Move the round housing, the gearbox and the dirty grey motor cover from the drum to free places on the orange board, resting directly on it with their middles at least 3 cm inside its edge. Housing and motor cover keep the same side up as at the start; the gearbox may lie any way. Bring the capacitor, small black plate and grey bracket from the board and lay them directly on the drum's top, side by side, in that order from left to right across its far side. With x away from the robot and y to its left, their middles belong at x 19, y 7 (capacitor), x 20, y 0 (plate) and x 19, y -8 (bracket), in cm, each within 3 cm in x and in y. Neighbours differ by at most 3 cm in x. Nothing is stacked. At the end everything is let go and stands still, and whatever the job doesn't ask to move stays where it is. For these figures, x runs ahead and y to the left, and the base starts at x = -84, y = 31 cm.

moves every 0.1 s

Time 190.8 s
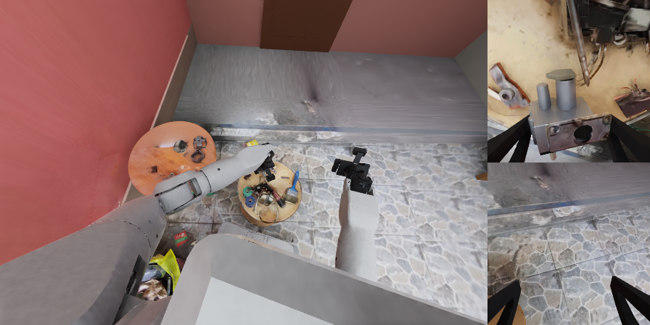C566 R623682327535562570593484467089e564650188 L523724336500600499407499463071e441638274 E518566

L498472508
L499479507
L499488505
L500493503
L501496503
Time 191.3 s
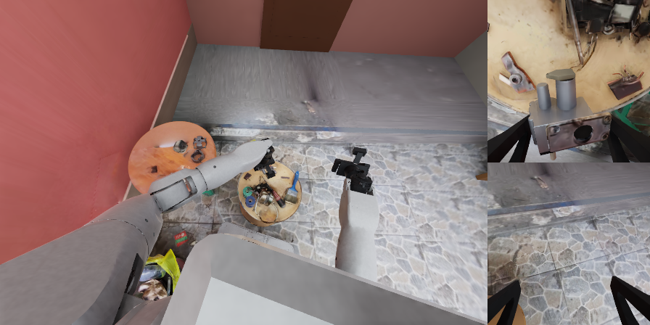C566 R623682327535562570593484467089e564650188 L523718337500600499407500464071e437636275 E518566

L501496503
L501496502
L501496502
L501496503
L501496503
L501496502
L501496502
L501496503
L501496503
L501496502
L494493503
L486491504
L472488506
L462487506501501501490
L450484505
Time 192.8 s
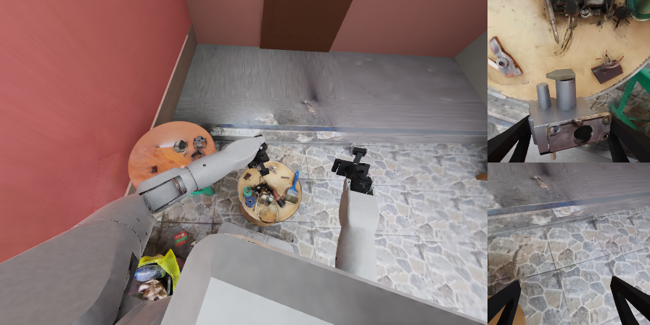C566 R623682327535562570593484467089e564650188 L513713339501600500407501464071e428634275 E518566

L443482505500502501490
L436480507
L431478508500501502490
L431480507500502502490
L455488504
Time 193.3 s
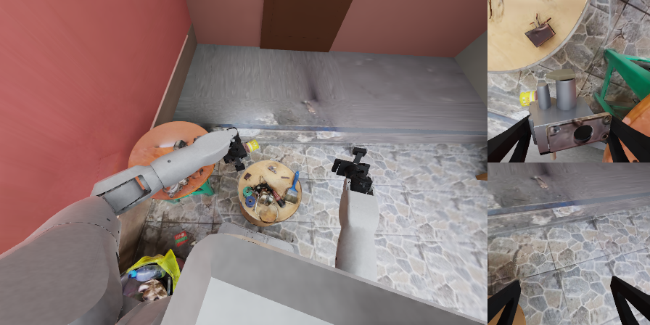C566 R623682327535562570593484467089e564650188 L483704343499600500406499466071e404625273 E518566

L455489504
L451486503500502499490
L436485504
L420487510501501503490
L422489509
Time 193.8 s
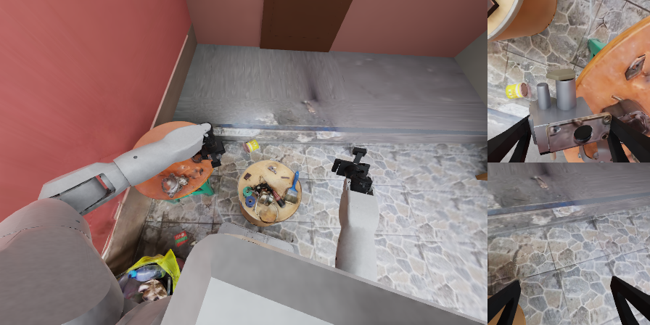C566 R623682327535562570593484467089e564650188 L455698346500600500405500469071e385612270 E518566

L428492506500502501490
L430494505
L428496505
L425497506500501502490
L424498506
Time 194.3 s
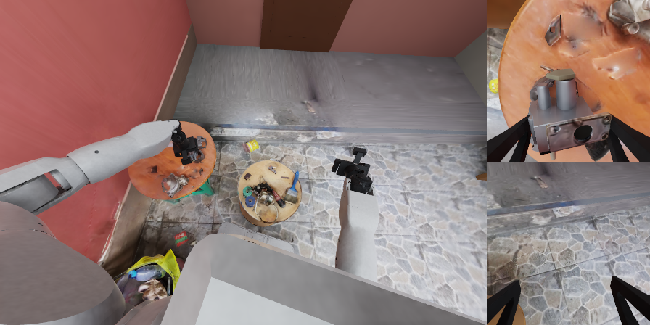C566 R623682327535562570593484467089e564650188 L423696349501600500404501472071e369595266 E518566

L425498507500502502490
L428498506
L429497506
L438501506500501502490
L446505506
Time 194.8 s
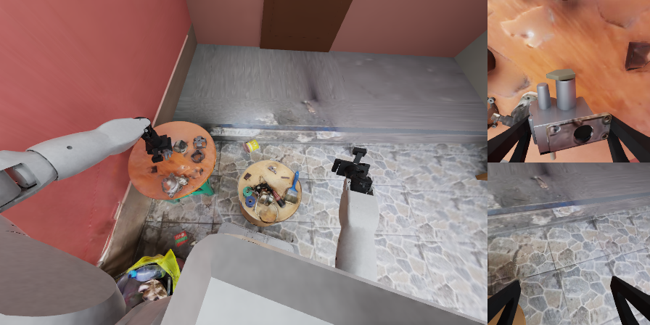C566 R623682327535562570593484467089e564650188 L390697353500600501403500475071e363584265 E518566

L462516504
L474526501e508510505
L489532499e511516507
L499528503
L505516510
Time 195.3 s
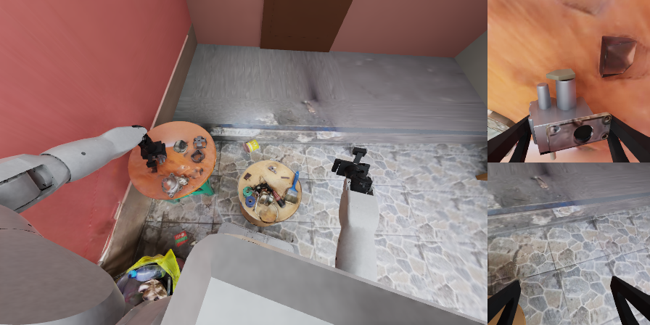C566 R623682327535562570593484467089e564650188 L380710352499600499403499475071e366590266 E518566

L504512506
L501510503
L499510502
L501505502e503499506
L502500503e501495506
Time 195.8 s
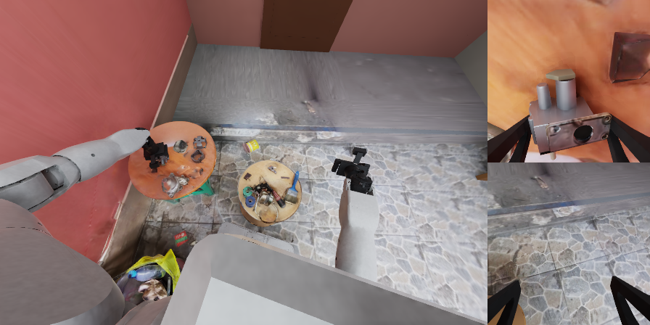C566 R623682327535562570593484467089e564650188 L380715352499600500403499475071e369594267 E518566

L502497504501501499521
L502498503501501499521
L500498502500500500519
L501498502
L501497502
